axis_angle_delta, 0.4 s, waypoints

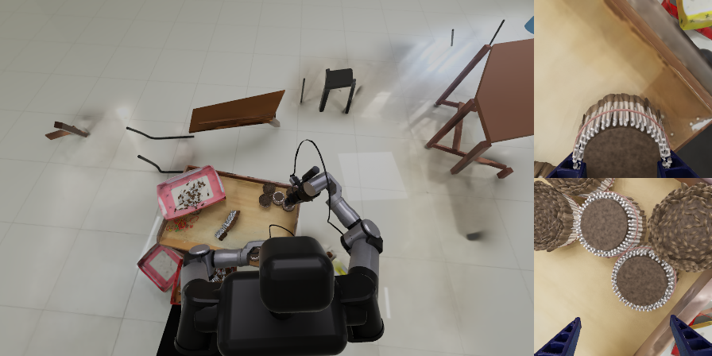R 455 -119 94, 11 34 -93, 32 -90 -29, 73. L 192 -19 28, 12 -19 -98, -84 -54 1, 48. Camera 27 40 1240, 45 -3 -89, -5 -100 1

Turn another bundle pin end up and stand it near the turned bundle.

right position: 0.2 0.1 -0.4; rotation: -0.57 -0.39 0.72 17.5; gripper: 7.2
left position: 0.1 -0.2 0.1; rotation: -0.83 -0.18 -0.53 0.8; gripper: 7.6
